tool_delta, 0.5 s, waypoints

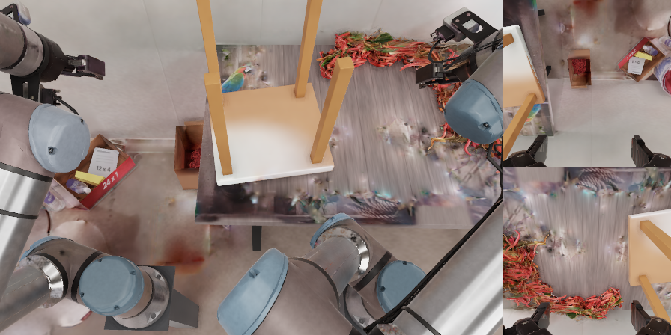R 379 565 476, 3 88 47, -100 2 2, 88. L -359 550 494, 2 86 51, -100 0 3, 88. Camera 984, -1 89 45, 100 1 0

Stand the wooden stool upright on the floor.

R497497545490505479500
